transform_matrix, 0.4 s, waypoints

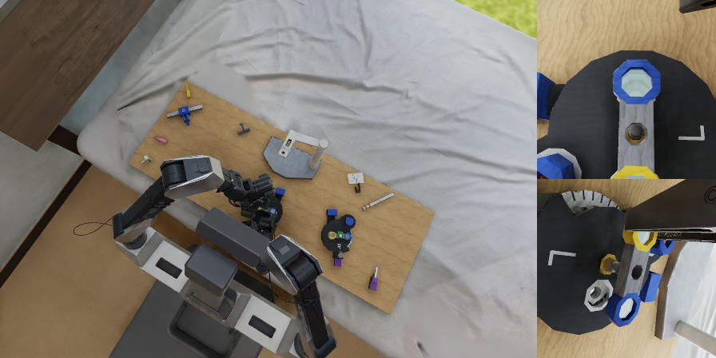R 252 -49 119, 73 0 -68, 63 36 68, 38. L 274 32 87, 5 -25 -97, -98 -21 0, 25. Camera 148 -81 1229, 20 11 -97, 49 -87 0
right matrix: -0.243 0.635 0.733 0.252 0.932 0.362 -0.005 -0.049 -0.269 0.682 -0.680 0.119; gripper: 0.038
left matrix: 0.201 -0.978 0.049 0.274 -0.945 -0.207 -0.252 0.032 0.256 0.005 -0.967 0.087; gripper: 0.025

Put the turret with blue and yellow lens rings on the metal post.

right matrix: -0.242 0.635 0.733 0.252 0.933 0.361 -0.005 -0.049 -0.268 0.683 -0.680 0.119; gripper: 0.037
left matrix: 0.201 -0.978 0.047 0.274 -0.946 -0.207 -0.251 0.032 0.255 0.006 -0.967 0.085; gripper: 0.000
